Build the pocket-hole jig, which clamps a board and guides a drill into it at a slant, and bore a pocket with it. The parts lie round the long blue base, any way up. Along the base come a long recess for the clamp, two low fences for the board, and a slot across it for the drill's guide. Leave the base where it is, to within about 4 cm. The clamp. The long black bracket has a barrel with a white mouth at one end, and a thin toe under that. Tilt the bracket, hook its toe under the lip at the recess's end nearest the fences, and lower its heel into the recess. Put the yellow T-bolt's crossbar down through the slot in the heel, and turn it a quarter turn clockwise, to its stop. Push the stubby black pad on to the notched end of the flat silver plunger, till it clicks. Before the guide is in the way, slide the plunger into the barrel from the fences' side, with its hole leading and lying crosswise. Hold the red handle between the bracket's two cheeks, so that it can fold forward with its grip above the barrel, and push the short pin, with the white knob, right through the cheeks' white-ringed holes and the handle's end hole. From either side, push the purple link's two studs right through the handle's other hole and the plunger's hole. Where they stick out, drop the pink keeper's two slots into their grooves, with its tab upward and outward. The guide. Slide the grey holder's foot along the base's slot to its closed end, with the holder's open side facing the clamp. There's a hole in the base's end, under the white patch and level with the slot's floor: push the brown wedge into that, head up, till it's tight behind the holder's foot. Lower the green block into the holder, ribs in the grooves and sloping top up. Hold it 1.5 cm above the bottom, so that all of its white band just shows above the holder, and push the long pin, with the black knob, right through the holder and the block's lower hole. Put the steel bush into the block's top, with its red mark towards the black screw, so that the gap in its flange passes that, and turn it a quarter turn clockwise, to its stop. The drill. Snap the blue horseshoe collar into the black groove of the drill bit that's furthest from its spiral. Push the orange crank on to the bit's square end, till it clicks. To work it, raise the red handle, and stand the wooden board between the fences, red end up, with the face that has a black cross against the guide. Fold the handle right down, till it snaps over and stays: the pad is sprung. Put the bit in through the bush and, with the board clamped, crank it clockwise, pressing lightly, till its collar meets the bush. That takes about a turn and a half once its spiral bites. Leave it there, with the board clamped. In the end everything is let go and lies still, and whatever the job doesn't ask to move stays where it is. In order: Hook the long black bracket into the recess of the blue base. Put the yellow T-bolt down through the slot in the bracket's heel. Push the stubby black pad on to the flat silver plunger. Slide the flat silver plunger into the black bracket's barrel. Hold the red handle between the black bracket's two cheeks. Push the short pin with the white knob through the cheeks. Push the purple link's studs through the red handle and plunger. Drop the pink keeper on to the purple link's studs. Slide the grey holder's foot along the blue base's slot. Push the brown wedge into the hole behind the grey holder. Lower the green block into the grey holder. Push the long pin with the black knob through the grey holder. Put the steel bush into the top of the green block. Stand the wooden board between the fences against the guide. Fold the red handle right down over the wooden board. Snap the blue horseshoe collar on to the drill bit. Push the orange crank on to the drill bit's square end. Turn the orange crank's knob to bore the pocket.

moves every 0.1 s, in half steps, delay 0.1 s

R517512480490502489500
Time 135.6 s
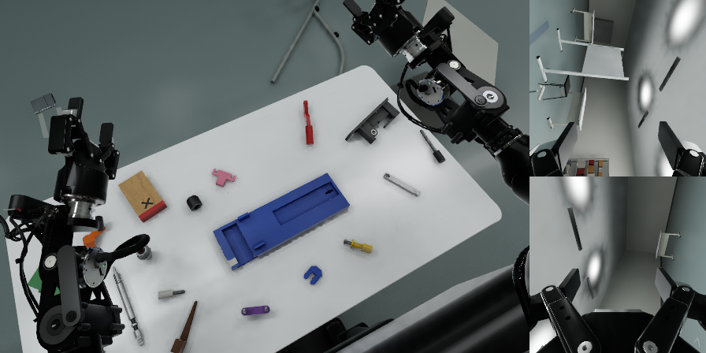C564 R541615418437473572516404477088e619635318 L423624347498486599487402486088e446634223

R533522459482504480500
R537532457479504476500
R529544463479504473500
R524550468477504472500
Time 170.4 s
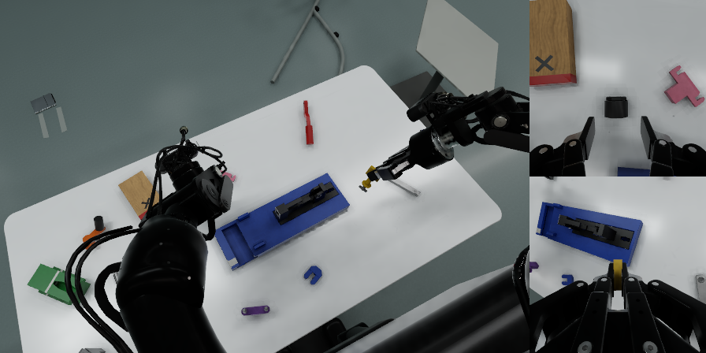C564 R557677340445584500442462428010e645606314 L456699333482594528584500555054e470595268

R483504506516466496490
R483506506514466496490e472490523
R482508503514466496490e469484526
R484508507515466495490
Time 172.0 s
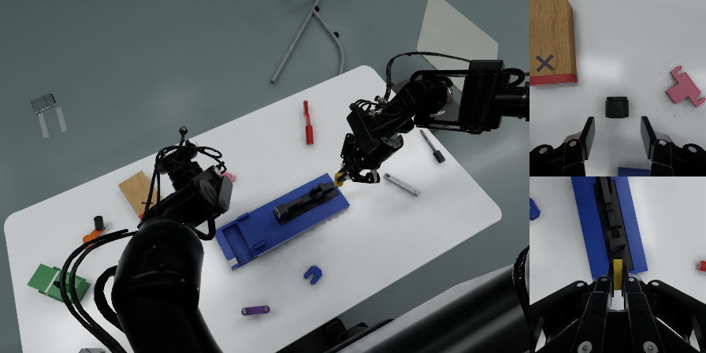C564 R542687344460591486531499405010e615600329 L456699333482594528584500555054e469596268

R490516501504488500490
R492518502504488498490
R493514500504490498490e470488503
R493512500504490498490
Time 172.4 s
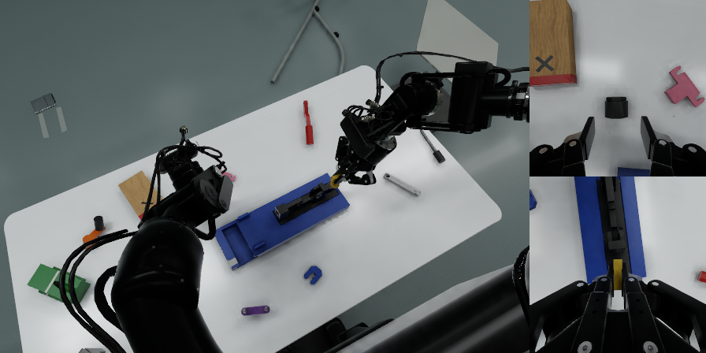C564 R540690344462591485538501408010e611599329 L456699333482594528584500555054e469596268

R492512502504490500490
R492514502504490500490
R497512501e477490500
R498506499e481486500
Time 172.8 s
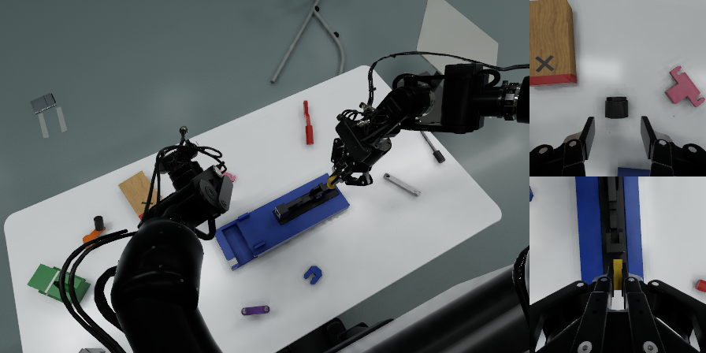C564 R539693343462591484543502410010e607598330 L456699333482594528584500555054e469596268

R501500505
hold
hold
R499504502
R499510502498498499490
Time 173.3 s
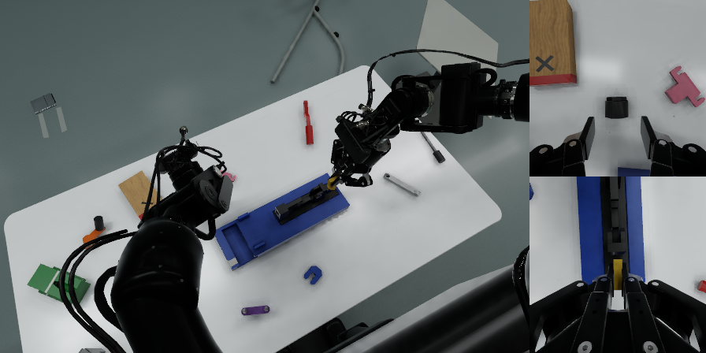C564 R539693344463591485544503410010e606597330 L456699333482594528584500555054e469596268

R500512500
R503512499
R503510499e482490499
R503510499e478486498
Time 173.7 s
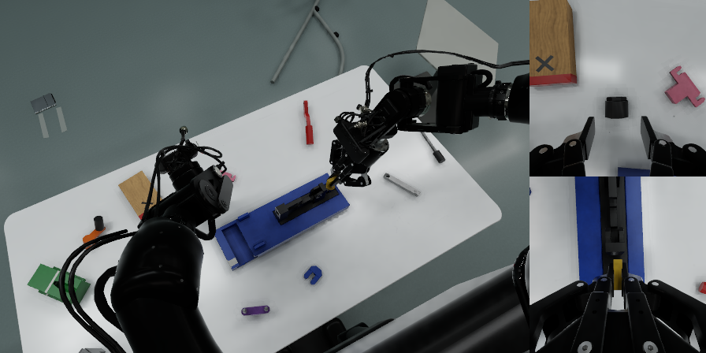C564 R539695344463591483544501410010e604598330 L456699333482594528584500555054e469596268

R502504504
hold
hold
hold
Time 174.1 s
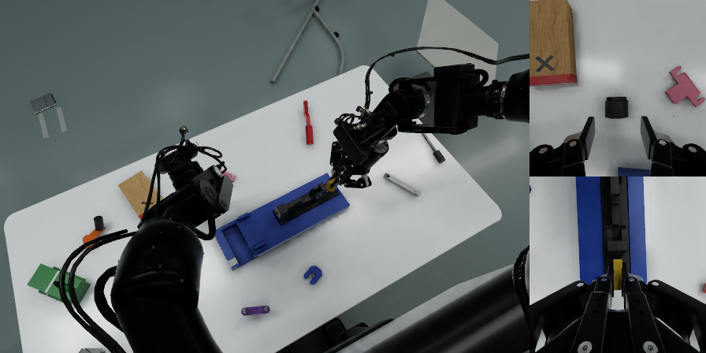C564 R539696344463592483545501411010e602597330 L456699333482594528584500555054e469596268

R499504502
R500506500
R499508502
R499510502498500499490
R499510502e480496498
R501508503e480492498
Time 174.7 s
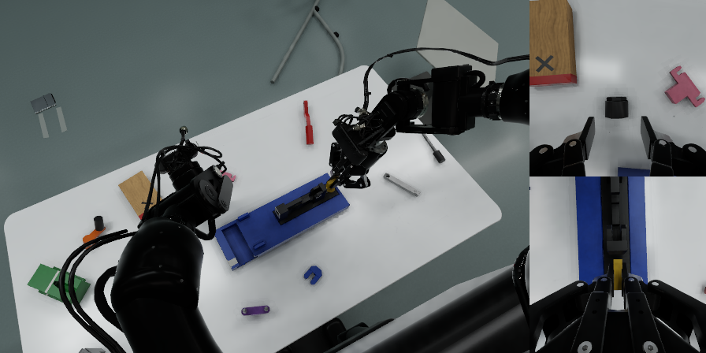C564 R539697344463591482544500410010e601597330 L456699333482594528584500555054e469596268

R502506501
hold
hold
hold
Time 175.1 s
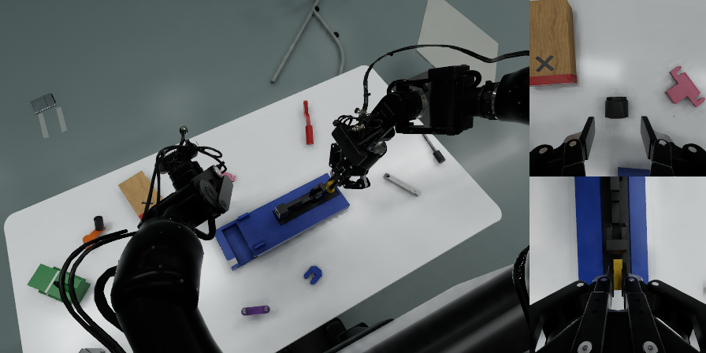C564 R539698344464592482545500411010e599597330 L456699333482594528584500555054e469596268

R499502502
R499506502
R499508502
R499508502
R499508502
R499510502e482498499
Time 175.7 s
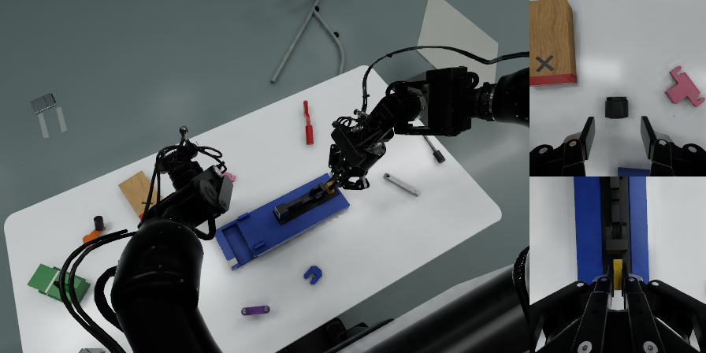C564 R539699344464592482545500411010e598597330 L456699333482594528584500555054e469596268

R499506502e483496497
hold
hold
hold
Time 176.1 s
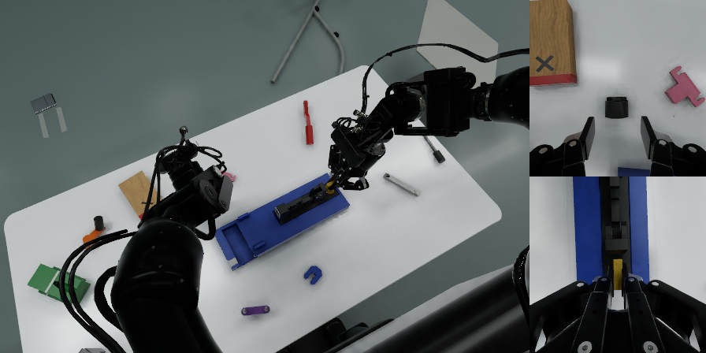C564 R539699344464591482545500411010e597596329 L456699333482594528584500555054e469596268

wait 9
R499502502501516498490
R499502502501532498490
R501502503500536500490
R501502503500536500490
R501502503500536500490
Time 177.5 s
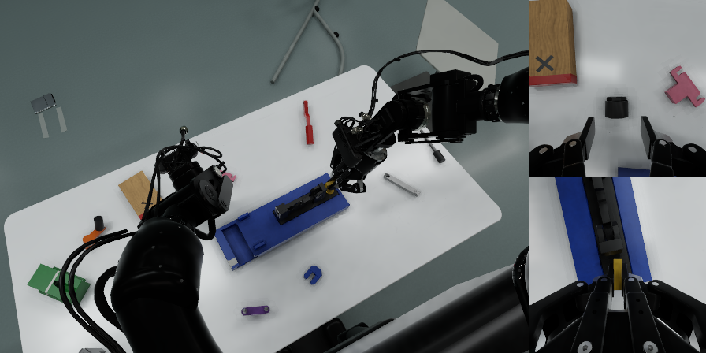C564 R539699344461592491522499402010e600595330 L456699333482594528584500555054e469596268

R501502503502536501490
R501502503502536501490
R502502501500536500490
R501502503500536500490
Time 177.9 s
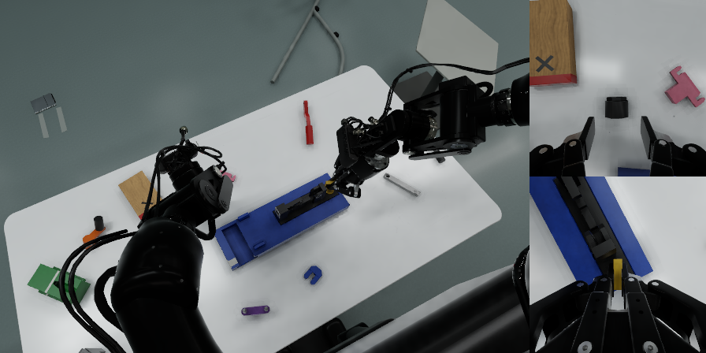C564 R539699344460592501495499400010e604594330 L456699333482594528584500555054e469596268

R502502504500536500490
R503502502500534500490
R503502502500534500490
R503502502500536500490
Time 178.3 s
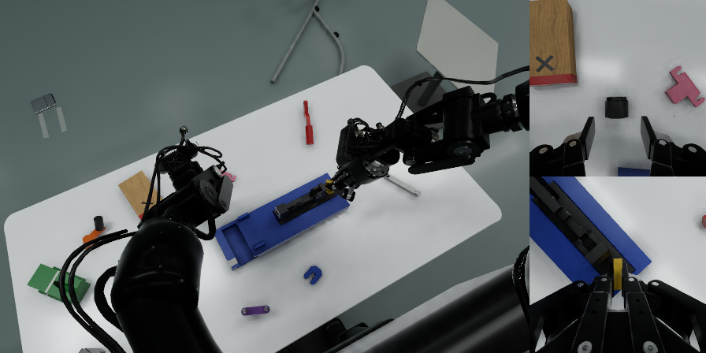C564 R539699344462592511470499405010e606595330 L456699333482594528584500555054e469596268

R503502502501536498490
R502502501501536498490
R502502501500536500490
R502502501500534500490
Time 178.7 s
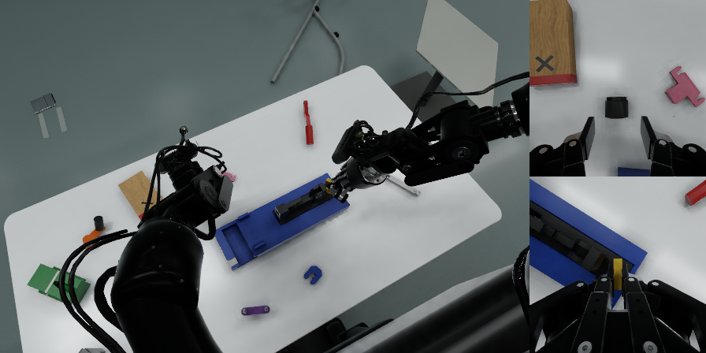C564 R539699345467592521445499416010e605597330 L456699333482594528584500555054e469596268

R503502502500534500490
R504502500500536500490
R503504499501536498490
R503504499499536497490e465492500
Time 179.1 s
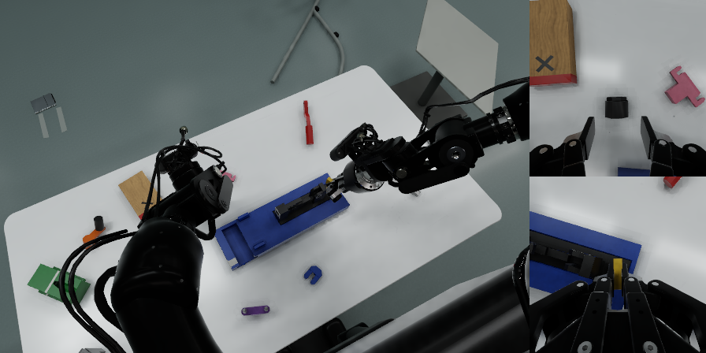C564 R540699345473592529425499434010e603599330 L456699333482594528584500555054e469596268

R503502499498534499490e462486498
R504502500501532498490
R503502499501534498490
R503504499499520497490
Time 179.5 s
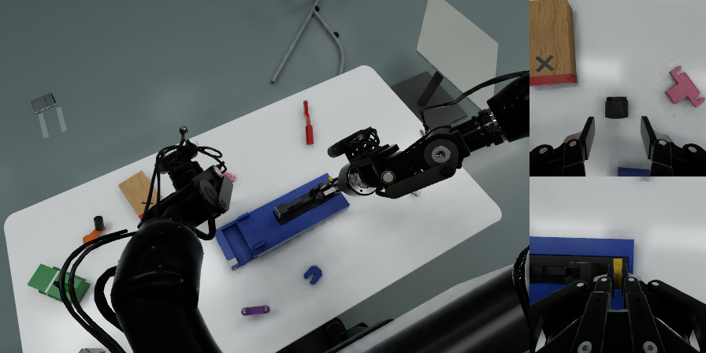C564 R540699345481592534410498456010e596597329 L456699333482594528584500555054e469596268

hold
R503502499
R503502499
R503504499
R503502499
R503502499
R503502499
R503502499
R503502499
R503502499
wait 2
R503502499500500500514
hold
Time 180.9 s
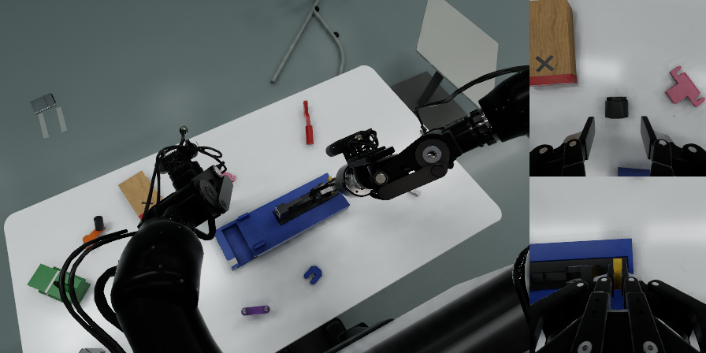C564 R540699345483592535410499457012e593596329 L456699333482594528584500555054e469596268

hold
R496498500499500502492
R496498500501500503490
R496498500501500503493
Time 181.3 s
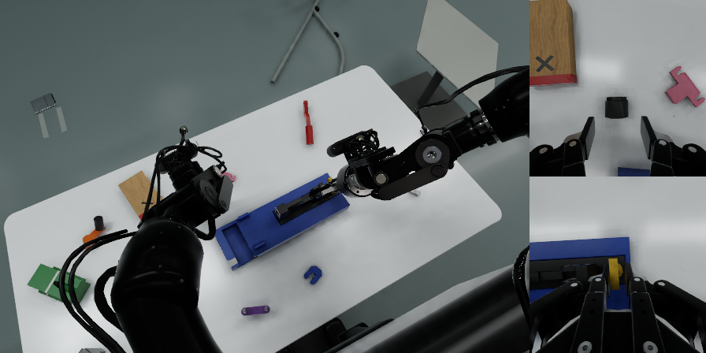C564 R540700345483592535409499458015e593596329 L456699333482594528584500555054e469596268

hold
hold
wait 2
R503484495
R507468488
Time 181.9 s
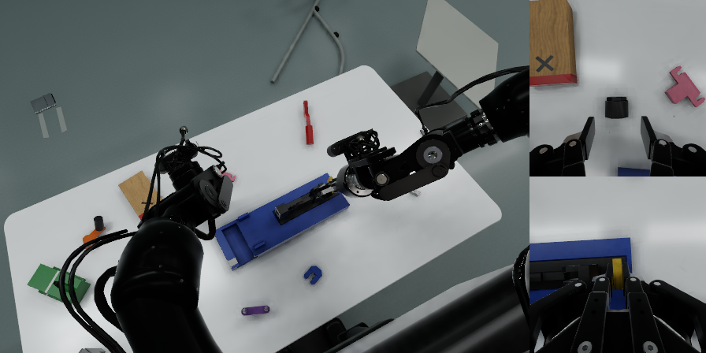C564 R540699344482592534410499457013e594594329 L456699333482594528584500555054e469596268

R509458489e493446491
R509458489e491446488
R505474496
R503492499
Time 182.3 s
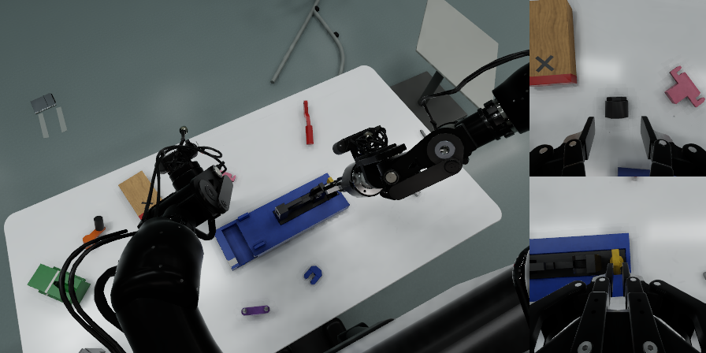C564 R541692341482592534410499457013e593587327 L456699333482594528584500555054e469596268

hold
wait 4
R503472490
R509446480
R530444492493492491500
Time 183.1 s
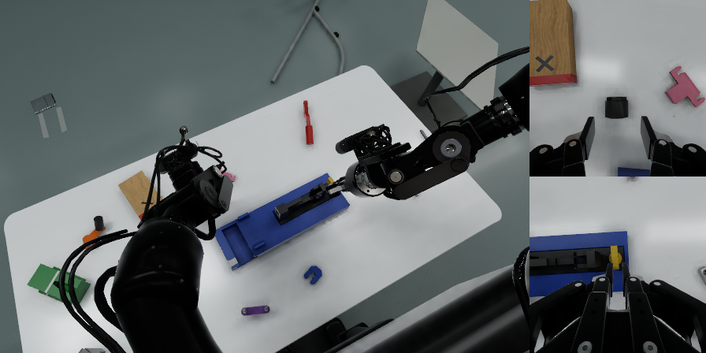C564 R543687339483592534409499458013e595582326 L456699333482594528584500555054e469596268

R552458510489484484500e529436478
R537476515493490489500e508450479
R538496522493488489522
R556512524485480482522
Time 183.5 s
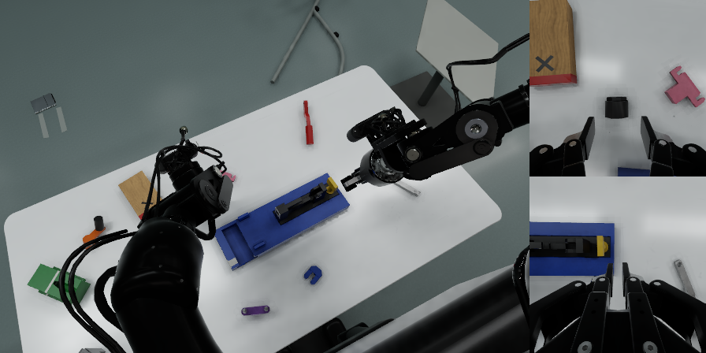C564 R551682340488596525415503448021e599574323 L456699333482594528584500555054e469596268

R545508522489490487514
R543512521488490488500e492488493
R555518521483480485500e492496498
R546512525492488486500
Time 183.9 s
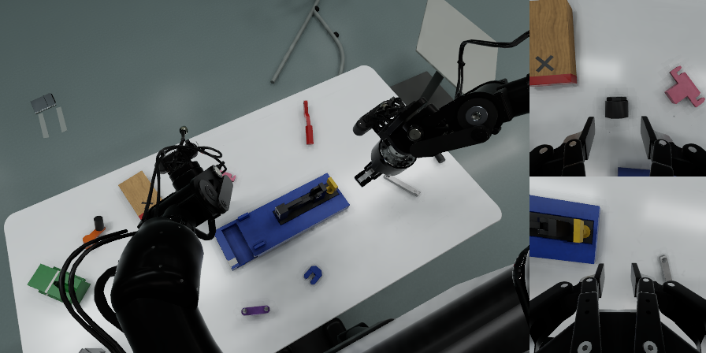C564 R562685345496599514423506437035e600573323 L456699333482594528584500555054e469596268

R543516521488488488500
R556522519480480486500
R547518519487490490500
R544520517487490490500
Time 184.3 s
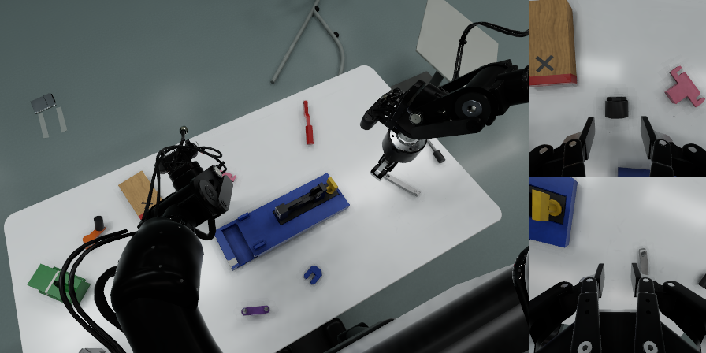C564 R570688349503600504429505429035e601577325 L456699333482594528584500555054e469596268

R548524517484484488500
R545522518486488489500
R531524511490492494500
R522526506492494498500e479518504
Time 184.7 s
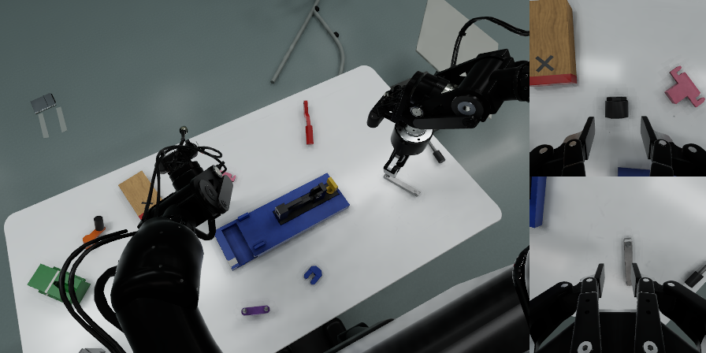C564 R579692352510599495437503422035e601582327 L456699333482594528584500555054e469596268

R520524502492494498500e473512503
R521518508496494495500
R515516506498496496500
R512516503498496496500
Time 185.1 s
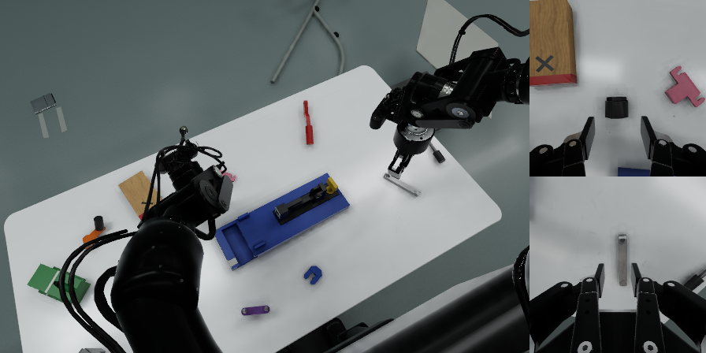C564 R582696353511599491440500420035e598584327 L456699333482594528584500555054e469596268

R511514502e477508500
R511512502497496498500e473506498
R511510504498496496500
R509510505
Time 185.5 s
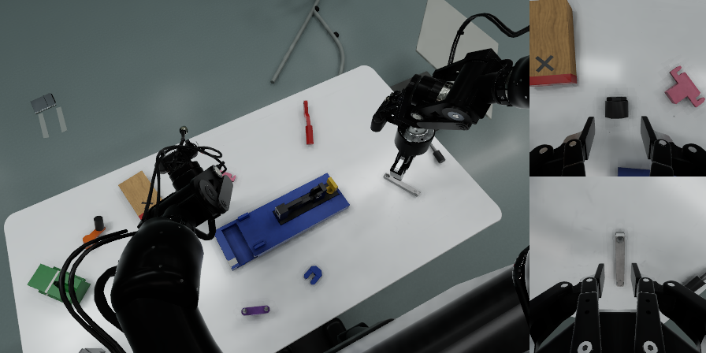C564 R584698353513599490441499419035e596586328 L456699333482594528584500555054e469596268

R504506500
hold
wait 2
R504520498 L497516505
R507534497498498499500 L493530508
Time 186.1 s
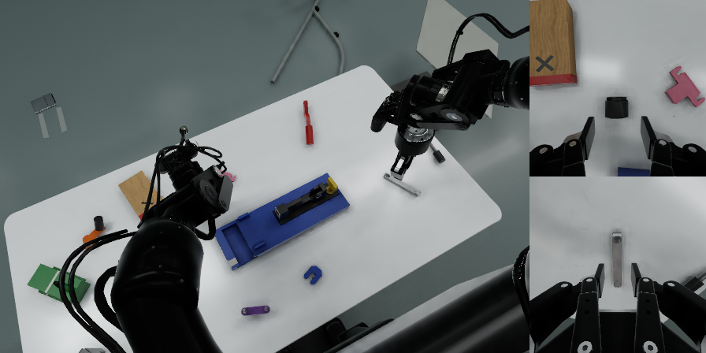C564 R585700353513599490442500419035e595588328 L455700333482594528583500555054e469597268

R506536494 L496536507500504500500
R502524497 L497524505
R501518498 L498520503
R500518500e485510498 L498518503
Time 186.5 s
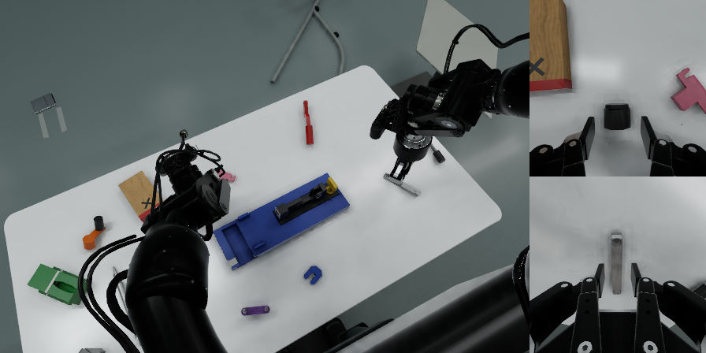C564 R586705352514598489442499419035e594592329 L454705335482594528584500554054e470603269

R499518497e484510500 L499518502
R504516498 L500514504
R504516498 L500514504
R504516498 L500516504e499528497
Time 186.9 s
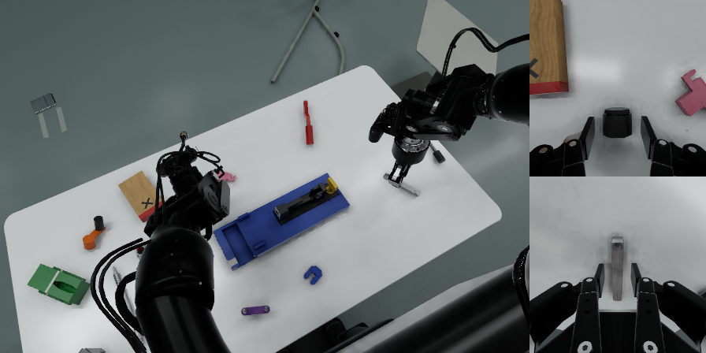C564 R586708352514598489442499418035e593594329 L454708336482594528584500554054e471607269

R503512499 L499514502e498524496
R500506500 L502508501
hold
hold
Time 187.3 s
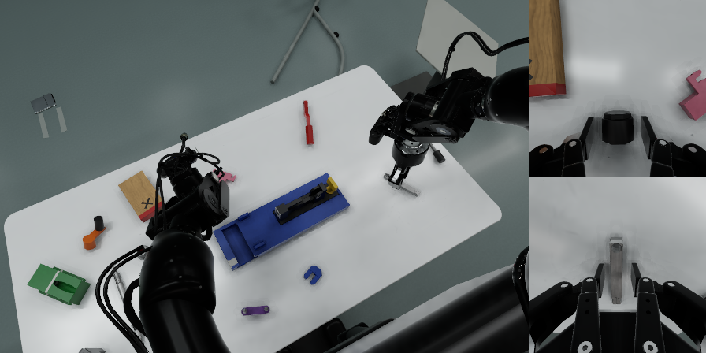C564 R586710352514598489442499418035e592595329 L453710336482594528584500554054e471609268

hold
hold
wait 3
R500500500500500500465 L500500500500500500460
R500500500500500500465 L500500500500500500460
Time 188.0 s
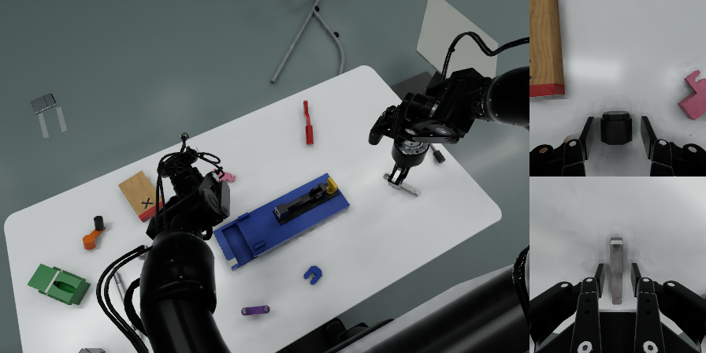C564 R586710352514598489442499418022e592595329 L453710336482594528584500554043e471609268

R500500500500500500478 L500500500500500500460
R500500500500500500487 L500500500500500500468
R500500500500500500487 L500500500500500500468
R500500500500500500487 L500500500500500500468
